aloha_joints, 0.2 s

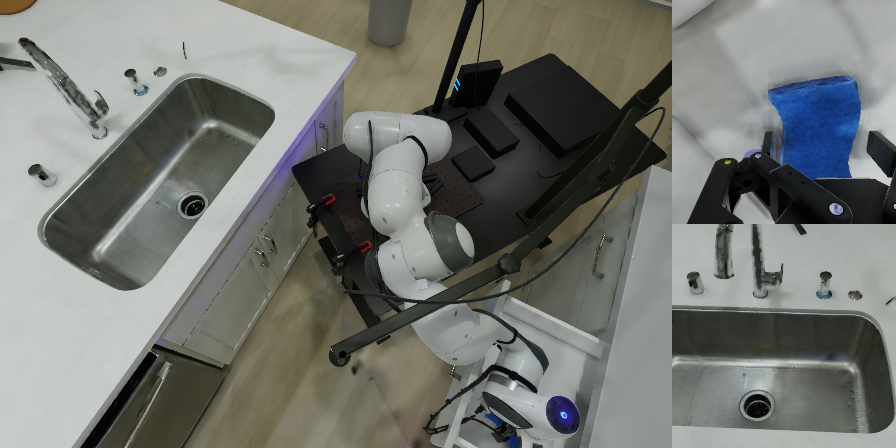R joints 54 74 42 -83 -60 137 23, 12 706 37, -4 9 -99, -100 -7 3, 86. Camera 414 448 1230, -21 -38 -90, -88 48 0
[0.934, 1.283, 0.738, -1.451, -1.051, 2.388, 0.403, 0.97]

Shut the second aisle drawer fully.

[0.749, 1.190, 0.813, -1.668, -1.065, 2.582, 0.349, 0.98]
